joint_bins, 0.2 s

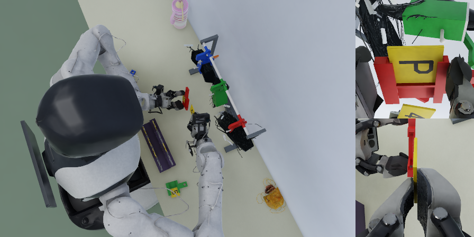R joints -4 -44 -20 -101 -12 -20 -2, 390 29 221, 14 94 -32, 95 -22 -21, 2. L joints 41 -38 14 -118 -69 -52 50, 386 139 159, 94 -23 -25, 33 51 80, 60. Camera 193 -221 1330, 11 23 -97, 92 -40 1

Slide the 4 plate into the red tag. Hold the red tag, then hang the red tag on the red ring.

127 125 128 131 128 128 126 0 129 125 127 132 131 125 128 40
